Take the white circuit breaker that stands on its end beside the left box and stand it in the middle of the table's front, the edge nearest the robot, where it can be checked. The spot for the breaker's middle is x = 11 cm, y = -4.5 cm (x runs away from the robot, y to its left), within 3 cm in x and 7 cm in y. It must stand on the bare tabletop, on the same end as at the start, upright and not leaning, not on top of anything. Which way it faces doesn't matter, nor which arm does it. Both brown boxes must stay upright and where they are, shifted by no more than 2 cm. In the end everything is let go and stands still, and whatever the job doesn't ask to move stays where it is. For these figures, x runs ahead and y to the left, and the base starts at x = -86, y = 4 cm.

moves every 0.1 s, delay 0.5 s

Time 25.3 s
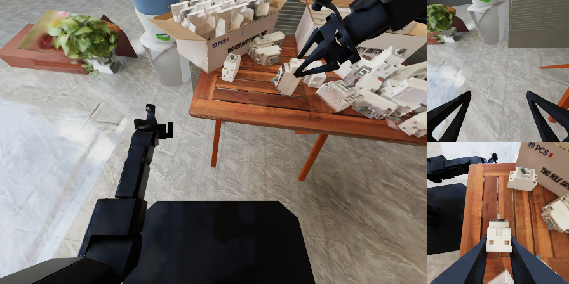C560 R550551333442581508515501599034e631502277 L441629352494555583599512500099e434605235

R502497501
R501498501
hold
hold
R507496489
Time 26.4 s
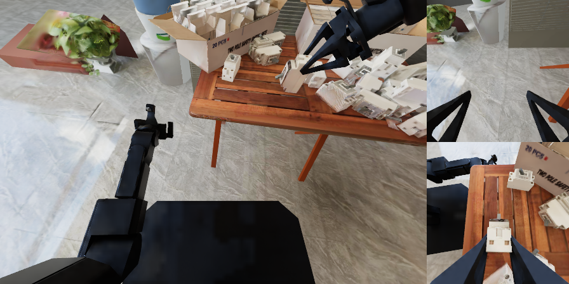C560 R555549330442581509518501598034e634501272 L441629352494555583599512500099e434605235

R502511494
R502513493
R502514493
R501512494
R500512495
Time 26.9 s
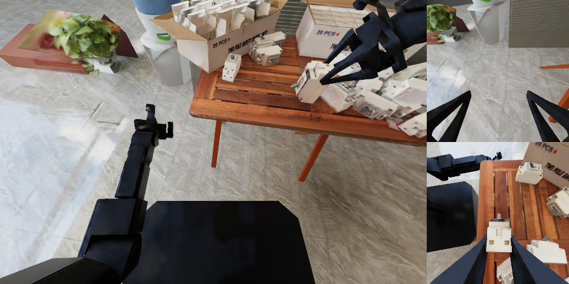C560 R559549322443581511518500598034e639502263 L441629352494555583599512500099e434605235

R500513496
R500514496
R500511497
R500507497
R499506498
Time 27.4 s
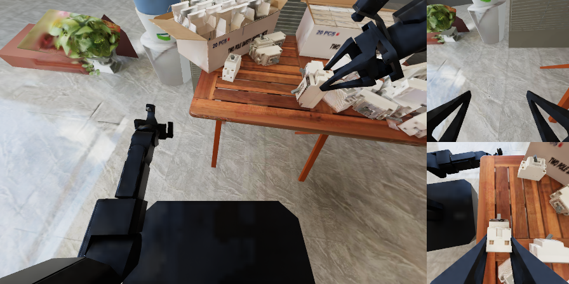C560 R560552320442581511518499598034e640503261 L441629352494555583599512500099e434605235

R500505498
R500505497
R500505498
R499504498
R499503498
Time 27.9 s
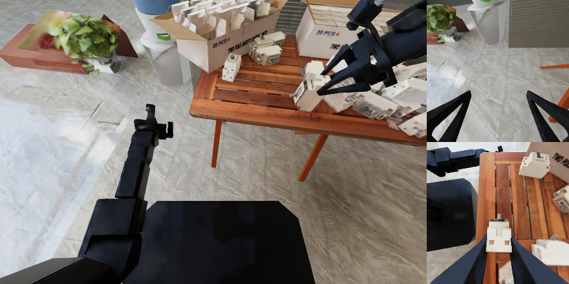C560 R560554320442581511518499598034e640504261 L441629352494555583599512500099e434605235

hold
hold
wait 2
R500500500500500500532
R500500500500500500532
R500500500500500500524
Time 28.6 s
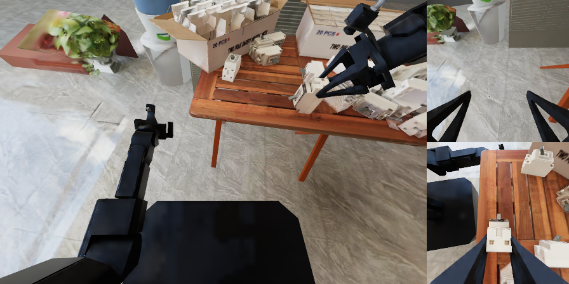C560 R560555319443581510517500599034e640504262 L441629352494555583599512500099e434605235

R500500500500500500506
hold
hold
hold
R505488500
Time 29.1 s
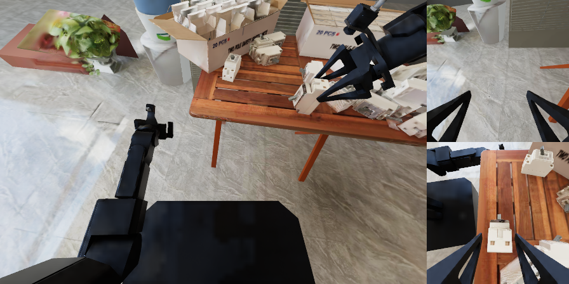C560 R560555319443581510517500599063e640504261 L441629352494555583599512500099e434605235

R509477499
R515462501
R519455503
R521455506503503500500
R520457508503503501500
R513471508503502501500
R508485509503503501500
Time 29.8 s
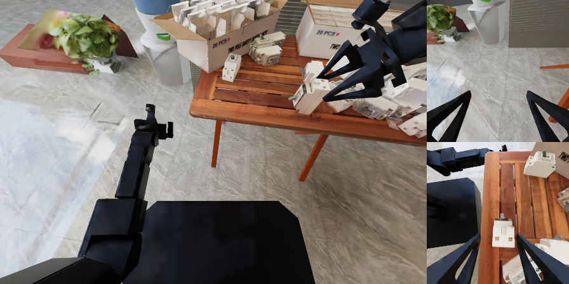C560 R562549316443582506514503599064e641502259 L441629352494555583599512500099e434605235

R504493506
R503494505
R503494505
R503494505
R503494504
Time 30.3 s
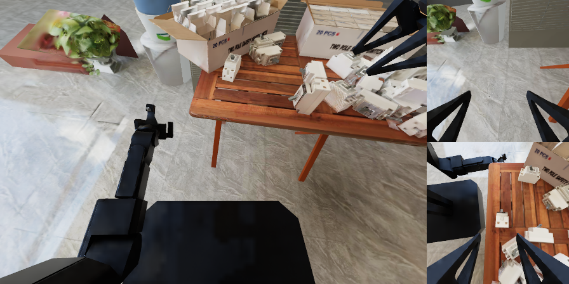C560 R567536316443582507515502599064e642499255 L441629352494555583599512500099e434605235

R502495503
R501497502
hold
hold
hold
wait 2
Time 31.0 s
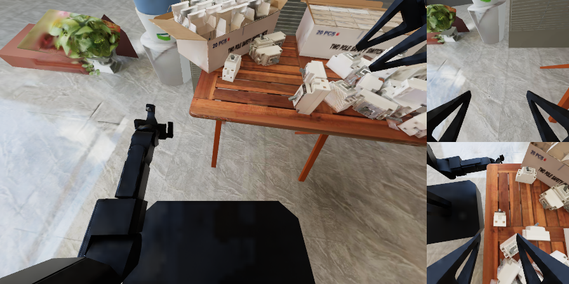C560 R568535317443581509516500599064e642499254 L441629352494555583599512500099e434605235

hold
hold
hold
hold
hold
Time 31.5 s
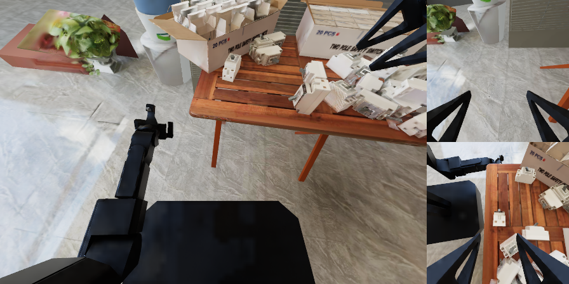C560 R568535317443581509517500599064e642499254 L441629352494555583599512500099e434605235

hold
hold
hold
hold
hold
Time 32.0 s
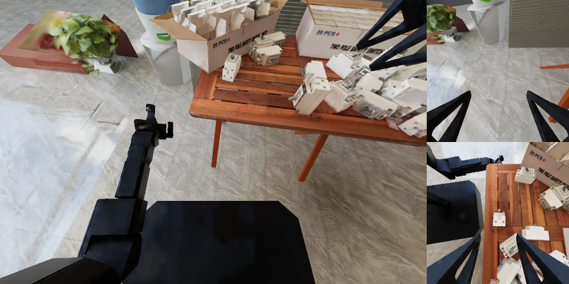C560 R568535317443581509517500599064e642499254 L441629352494555583599512500099e434605235

done
